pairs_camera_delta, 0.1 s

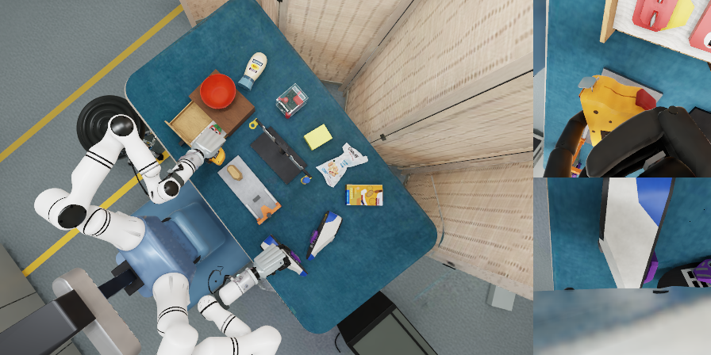R 54 319 1095, 30 27 91, 59 -80 4, 89, tips -32 50 140, -35 154 137, -29 80 72, -46 83 66, -64 89 60. L -197 -91 1111, 22 41 88, 49 -83 26, 66, tips 36 62 138, 39 142 136, 32 81 71, 49 85 65, 65 90 57. Camera 1235, -1 -4 -100

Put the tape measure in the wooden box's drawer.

R: position x=+0 y=+0 z=+0 rotation rx=+0.0 ry=-0.1 rz=+0.0 grip=+6 thumb thumb_x=+0 thumb_y=+1 thumb_z=+0 index index_x=+0 index_y=-1 index_z=+0 | L: position x=-17 y=-20 z=+7 rotation rx=+1.0 ry=-0.8 rz=-2.8 grip=-46 thumb thumb_x=+0 thumb_y=+0 thumb_z=+0 index index_x=+0 index_y=+0 index_z=+0
